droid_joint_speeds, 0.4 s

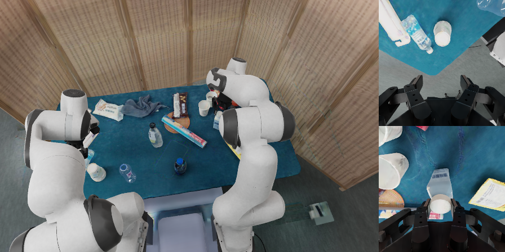R joints 4 21 -7 -112 14 115 -21, 535 -236 136, -28 20 -94, -58 -82 0, 35. L joints 17 -32 2 -152 25 107 9, 267 438 279, -30 31 -90, -71 -70 0, 70. Camera -142 -26 1190, 50 -3 -87, -5 -100 1

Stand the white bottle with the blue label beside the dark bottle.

[0.00, 0.00, 0.00, 0.00, 0.00, 0.00, 0.00, 1.00, 0.00, 0.00, 0.00, 0.00, 0.00, 0.00, 0.00, 0.18]
